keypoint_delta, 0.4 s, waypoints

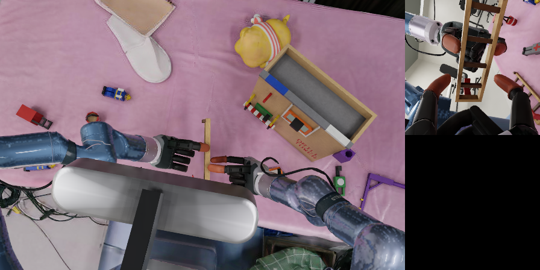R 26 912 98, -99 11 3, 11 93 34, 62, tips 29 91 128, 23 143 141, 4 69 73, -14 77 67, -32 79 67. L 6 905 139, 100 7 0, -6 98 18, 45, tips -17 90 124, -3 129 151, 7 71 81, 25 77 72, 45 80 77. Camera 1111, 0 98 18, 100 0 0

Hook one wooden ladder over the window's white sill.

R490501500501504500499495497t500500500i500500500 L500500500503456492497544508t500500500i500500500
